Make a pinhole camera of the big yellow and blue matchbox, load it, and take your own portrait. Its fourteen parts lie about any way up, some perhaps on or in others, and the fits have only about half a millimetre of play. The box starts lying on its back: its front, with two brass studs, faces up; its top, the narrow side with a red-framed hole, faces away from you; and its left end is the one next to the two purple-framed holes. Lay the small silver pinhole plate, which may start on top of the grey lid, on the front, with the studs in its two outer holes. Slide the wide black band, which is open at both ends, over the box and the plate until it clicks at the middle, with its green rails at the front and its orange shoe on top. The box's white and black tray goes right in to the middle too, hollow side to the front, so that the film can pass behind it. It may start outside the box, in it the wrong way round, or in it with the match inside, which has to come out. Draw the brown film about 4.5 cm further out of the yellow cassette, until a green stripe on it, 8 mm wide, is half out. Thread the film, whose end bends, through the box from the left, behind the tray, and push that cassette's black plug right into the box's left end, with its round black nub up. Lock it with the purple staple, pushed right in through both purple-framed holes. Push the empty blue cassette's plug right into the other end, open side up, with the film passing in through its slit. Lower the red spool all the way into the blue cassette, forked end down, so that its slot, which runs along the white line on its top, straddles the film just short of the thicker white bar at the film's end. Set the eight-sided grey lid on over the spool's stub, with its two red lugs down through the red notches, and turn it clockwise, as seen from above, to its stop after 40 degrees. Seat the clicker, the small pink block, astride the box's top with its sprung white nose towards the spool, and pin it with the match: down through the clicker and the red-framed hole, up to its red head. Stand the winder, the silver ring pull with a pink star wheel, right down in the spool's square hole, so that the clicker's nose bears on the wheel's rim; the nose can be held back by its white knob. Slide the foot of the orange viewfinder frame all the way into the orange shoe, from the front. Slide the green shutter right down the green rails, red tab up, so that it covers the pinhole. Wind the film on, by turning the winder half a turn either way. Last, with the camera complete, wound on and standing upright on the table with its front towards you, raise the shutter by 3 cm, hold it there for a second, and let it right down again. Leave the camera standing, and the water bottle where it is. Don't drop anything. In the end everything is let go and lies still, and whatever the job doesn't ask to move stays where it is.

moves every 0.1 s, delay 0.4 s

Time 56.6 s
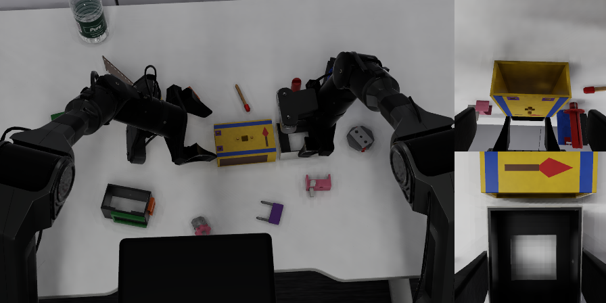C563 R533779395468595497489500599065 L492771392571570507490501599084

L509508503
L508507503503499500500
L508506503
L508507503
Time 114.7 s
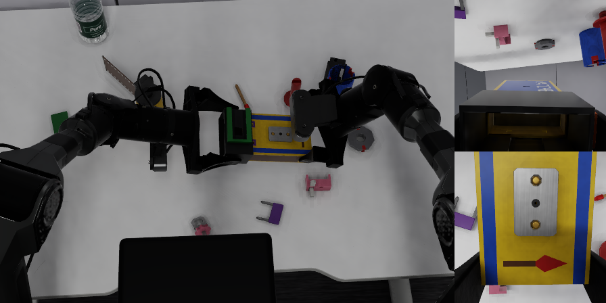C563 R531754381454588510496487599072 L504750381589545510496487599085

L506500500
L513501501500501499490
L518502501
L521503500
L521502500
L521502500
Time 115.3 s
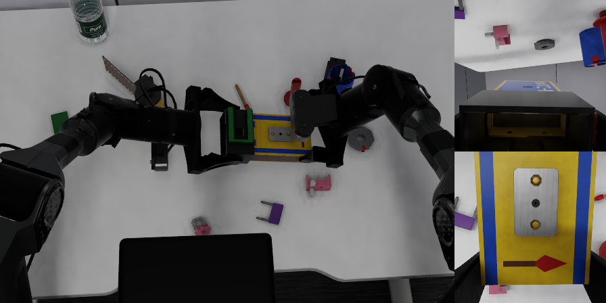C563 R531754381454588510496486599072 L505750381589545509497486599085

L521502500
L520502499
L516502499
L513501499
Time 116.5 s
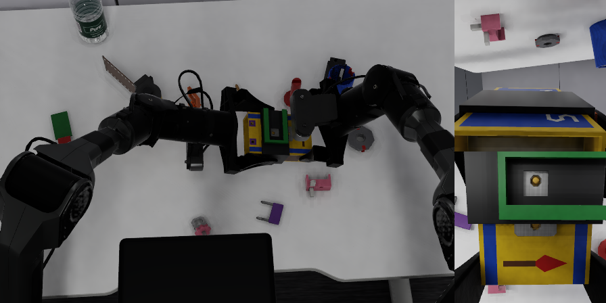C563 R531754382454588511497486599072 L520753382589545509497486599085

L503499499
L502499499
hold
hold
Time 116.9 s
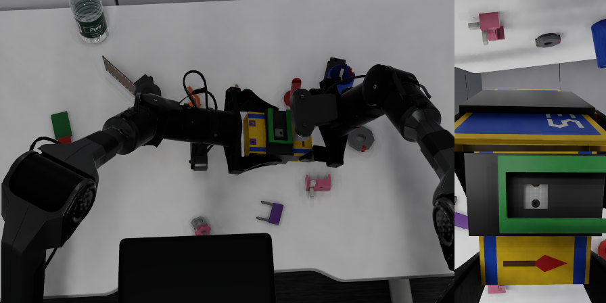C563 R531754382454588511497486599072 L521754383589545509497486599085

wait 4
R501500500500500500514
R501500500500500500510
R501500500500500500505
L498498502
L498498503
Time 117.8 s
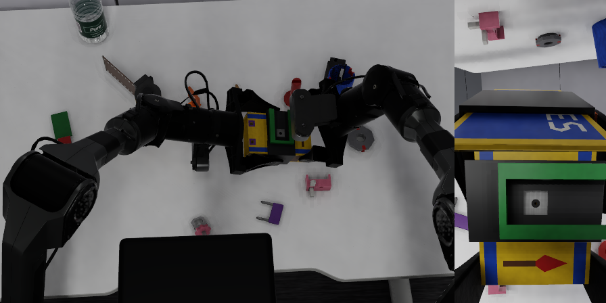C563 R531754382454588511497486599075 L521754382589545509497486599085

L498498502
R505491499 L498499502
R509481497 L498498502
R512474496 L498499502
R515472495 L499499501
R513482497
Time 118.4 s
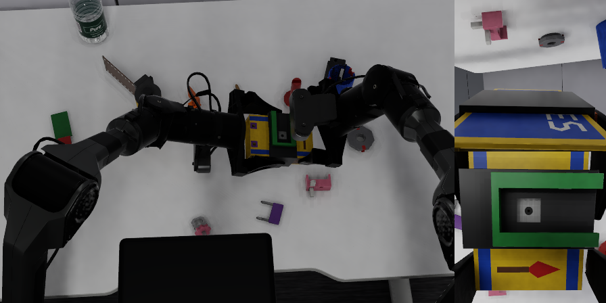C563 R530753382453588511497486599081 L522754382589545508498486599085

R509493497
R506501498
R505502499
R505502499
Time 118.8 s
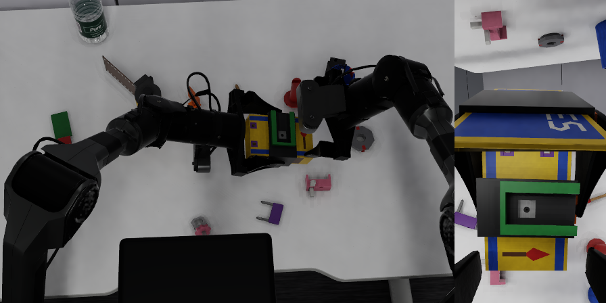C563 R533744381452587512496484599081 L522754382589545508498486599085

R505502499
R504502499
R503502500
R501501500
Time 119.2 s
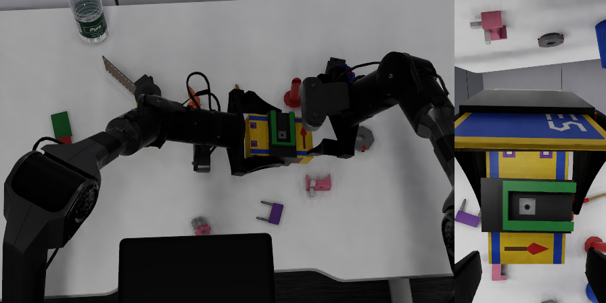C563 R533744381452587511496485599081 L522754382589545508498487599085

hold
hold
hold
R491495488498501506500 L496497494506503500490
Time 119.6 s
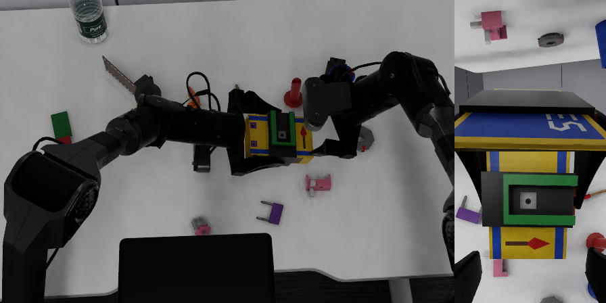C563 R534744381453588511496486599081 L522754382589545508498487599085

R483490476497502512500 L492494489512506501490
R481489473496502514500 L491494487513506502490
R476487470495502517494 L490493486515507502490
R474486468495501518494 L489493484516508503490
R477488471496501516500 L490495486514508503490
R476486469496501517500 L489495486515508503490
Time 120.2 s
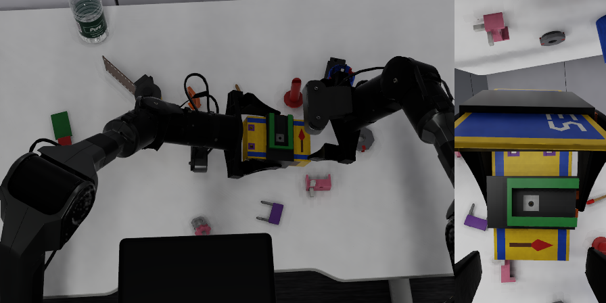C563 R532742377448585510499488599081 L521753380589545508501480598085

R474485467495501518500 L487495485516508504490
R476487470496501516500 L488496485514508503490
R475486469496501517493 L488495485515508504490
R473485467495501518493 L488495485516509504490
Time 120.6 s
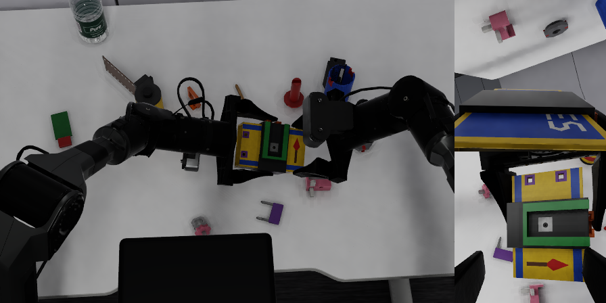C563 R526738367435576507504494600076 L518750375589546508510465593085

R476486471496501516500 L489496486515508504490
R476485471496502516500 L489497486516508504490
R475484470496502517500 L487497485516508504490
R478486474497503516500 L488497487515507503490
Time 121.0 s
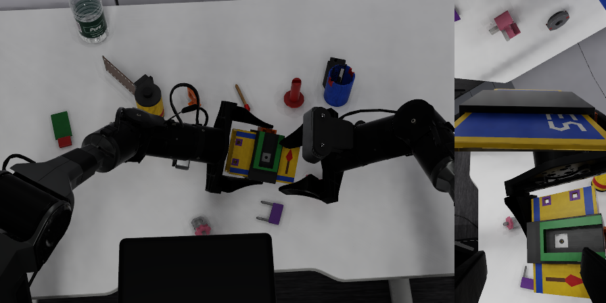C563 R519733356421562505508502600070 L514747370588548507521449584085

R486491485499502510500 L487496486517508504490
R493496495500502505500 L485496484519509505490
R497499500 L484495482522510505490
L483495482523511505490
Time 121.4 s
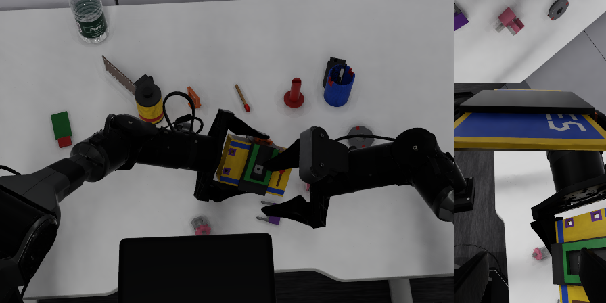C563 R512729345412547502508510599070 L511744365587549506530437572085

L483495482523511506490
L482495482523511506490
L487498489516507505490
L488499491515506504490
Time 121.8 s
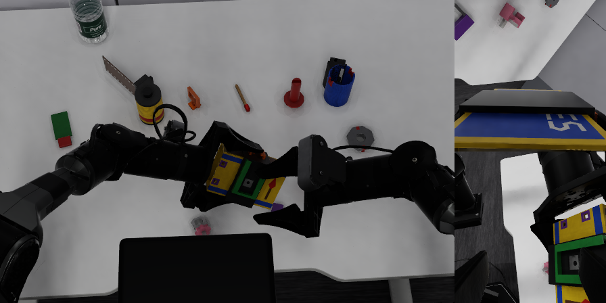C563 R510727344410544503509511599070 L507741359586550506540425553085

L489500492514505504490
L488500491515505504490
L492501495511503503490
L493502496509503503490
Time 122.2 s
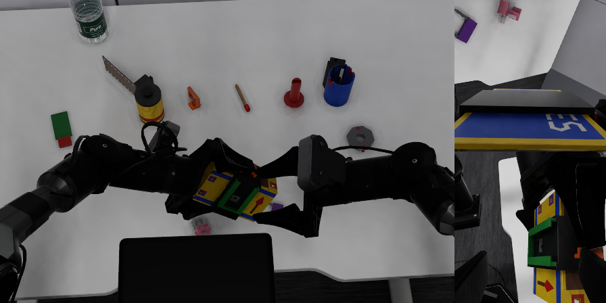C563 R510728344410544504510511599070 L503738353585553507548418532085

L493502497508502503490
L493502497509503503490
L493501496509503503490
L493501496509503503490
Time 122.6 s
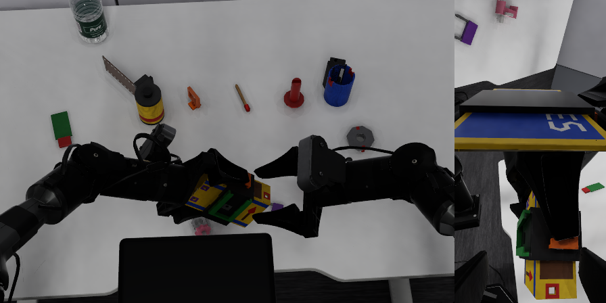C563 R510728344410544504510511599070 L501736350584553508551416519085

L493501497508502503490
L494503499506501503490
L496504501504500503490
L497505502502499502490
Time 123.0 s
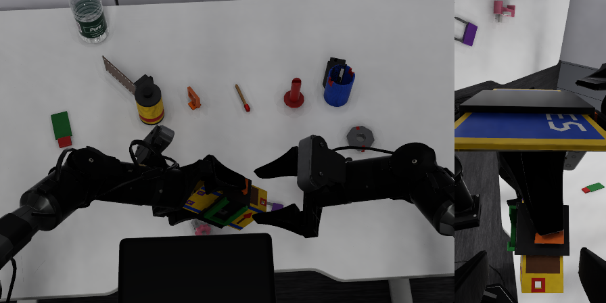C563 R510728344410544504510511599070 L499735348584554509553416510085

L498505503
L498505503
L498504503
L499503503
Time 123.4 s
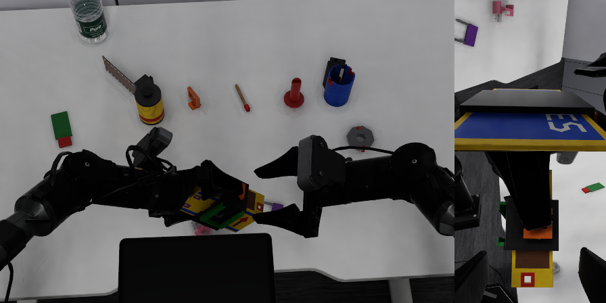C563 R510728344410544504510511599070 L499734347583554509554416506085

L499502502
hold
hold
hold
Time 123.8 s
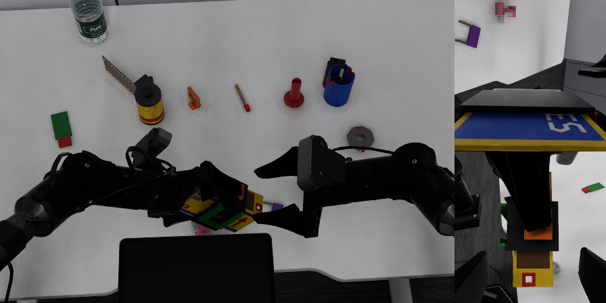C563 R510728344410544504510511599070 L498735347583555510555417506085

hold
hold
R493503500
R487506500
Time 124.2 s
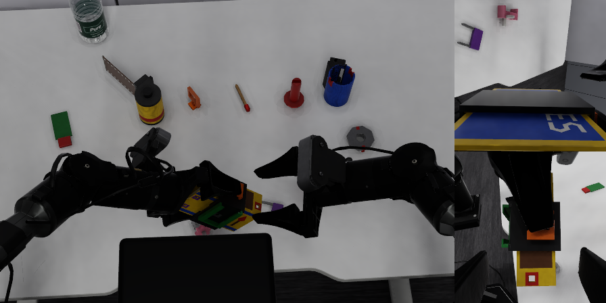C563 R510728344410544504510511599070 L498736347582556511555417505085

R487507501
R488509502
R489508503499500500500
R490508503
R494506503
R494505503
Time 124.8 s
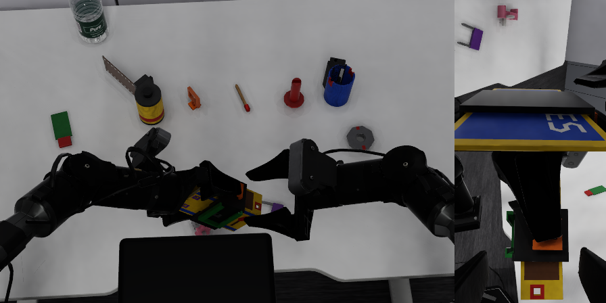C563 R506729343410543504509510599070 L498736347582556511555417505085

R493506502
R492506502
R493506503
R495505503
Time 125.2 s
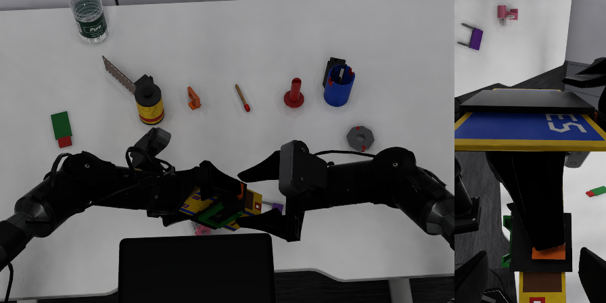C563 R504730344410543504509510599070 L498736347582556511555417505085

R498504502
R499503502
R499502502
R499502501
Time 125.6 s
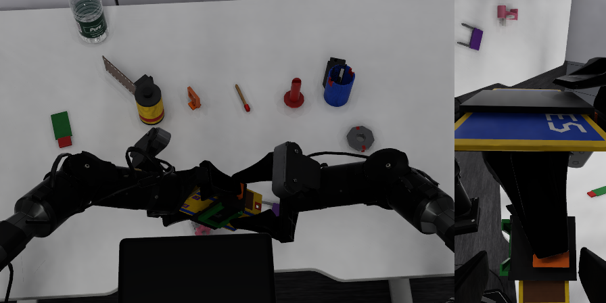C563 R501731344410543504509510599070 L498736347582556511555417505085

R499502501
R500502501
hold
hold
hold
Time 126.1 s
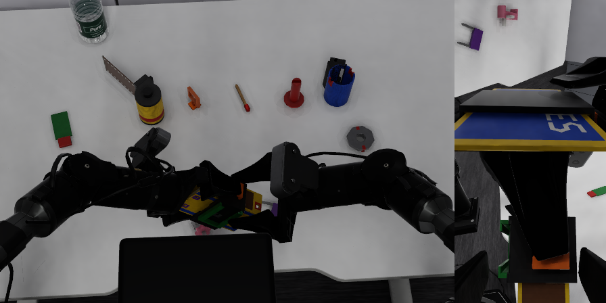C563 R501731344410543504509510599070 L498736347582556511555417505085

R500500501500500500472
R500500501500500500472
R500499500500500500485
R499499500500499500489
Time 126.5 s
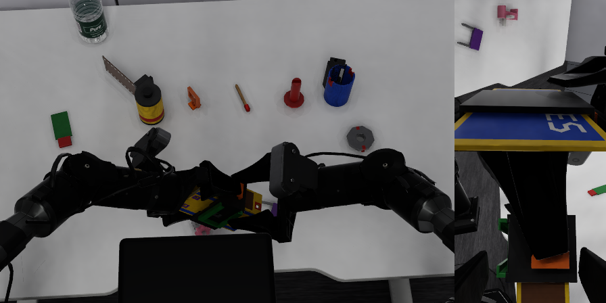C563 R501732344410543503509511599070 L498736347582556511555417505085

R500499500500500500489
R500499500500500500489
hold
hold
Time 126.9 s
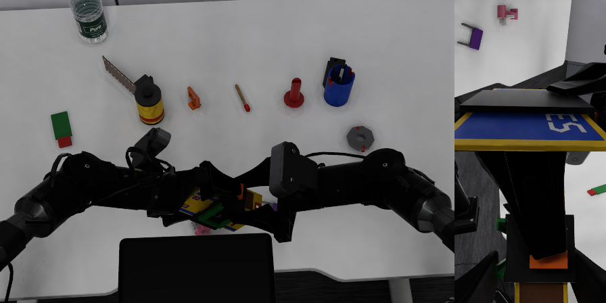C563 R501732344410543503509511599054 L498736347582556511555417505085

hold
hold
L500500500500500500514
L500500501500500500510
L500500500500500500506
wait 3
L491495500
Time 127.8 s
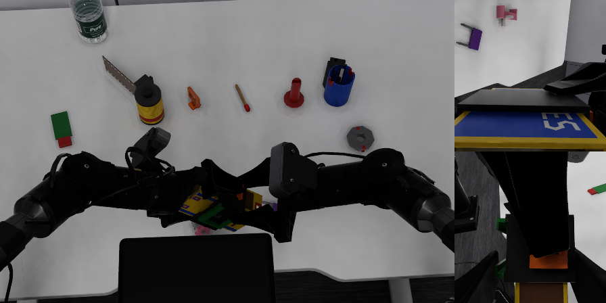C563 R501732344410544503509510599054 L498735347583555511555417505095

L481489499
L474484496
L473483494
L482489494
L491496495
L497500496
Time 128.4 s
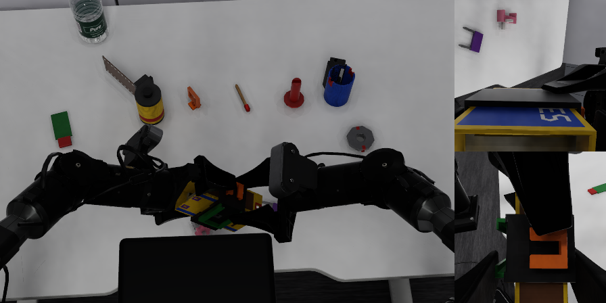C563 R501732344410544503509510599054 L493732348583555513554416506095

L499500497
L499500497
L499501497
L500500498
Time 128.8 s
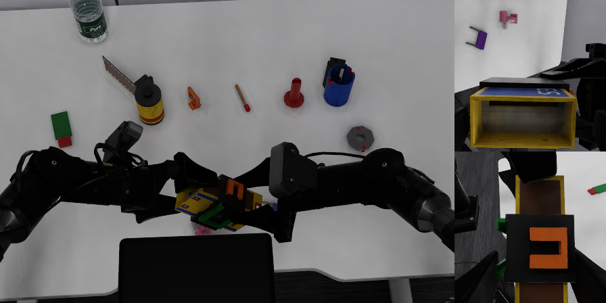C563 R501732344410544503509510599054 L489729347583555512554416506095

hold
hold
hold
hold
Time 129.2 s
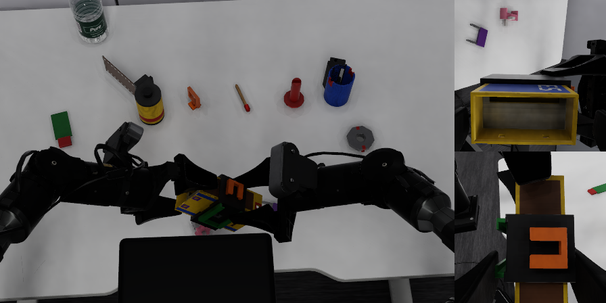C563 R501732344410544503509510599054 L489729346583555511555417505095

R500509512501498495490 L490499502503500505494
R500518524501497490490 L480499503505500509494
R500527532502496486490 L473498505507501512500
R502524524501498489490 L480500503505501509500
R504526525501498488490 L479501503505501509500
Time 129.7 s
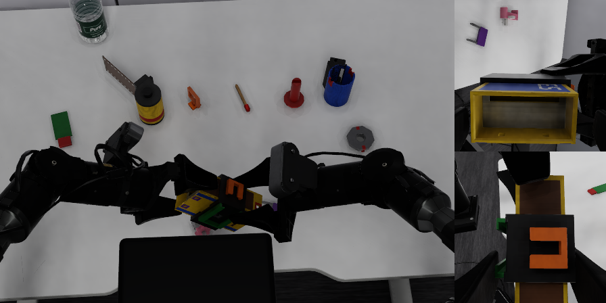C563 R501732345410544503508510599054 L488729346582556511556417505092

R504527530501498486490 L476504503505500510500
R504530537502497484490 L472505505506500512500
R505524528502498488490 L480504504505500509500
R506525528502499487490 L479504504505500510493
